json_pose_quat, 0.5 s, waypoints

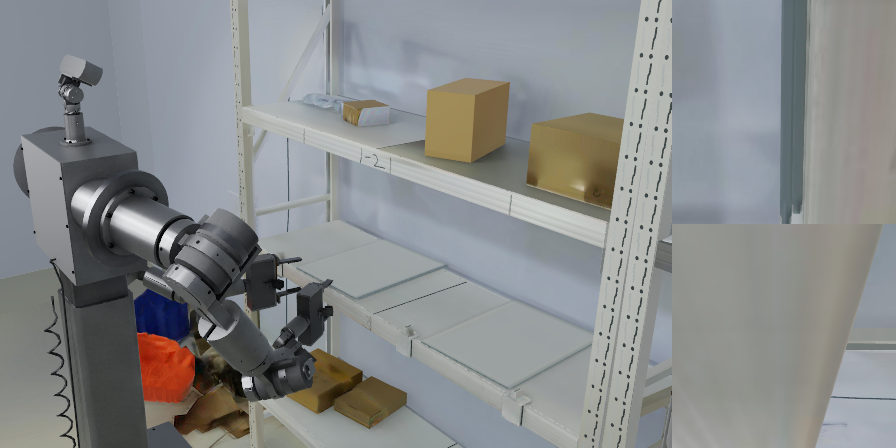R 693 -42 -39, 88 48 1, 1 0 -100, 96. L 652 69 9, 99 -14 0, 0 0 -100, 96. Base. Camera -504 -1735 961, 55 76 -34, 81 -59 0
{"right": {"position": [0.693, -0.042, -0.039], "rotation": [0.608, -0.608, 0.358, -0.364], "gripper": 0.096}, "left": {"position": [0.652, 0.069, 0.009], "rotation": [0.464, -0.465, 0.533, -0.532], "gripper": 0.096}, "base": [0.000, 0.000, 0.000]}

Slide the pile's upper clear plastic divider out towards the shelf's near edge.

{"right": {"position": [0.672, -0.043, -0.039], "rotation": [0.606, -0.610, 0.359, -0.363]}, "left": {"position": [0.652, 0.069, 0.010], "rotation": [0.465, -0.464, 0.533, -0.533]}}
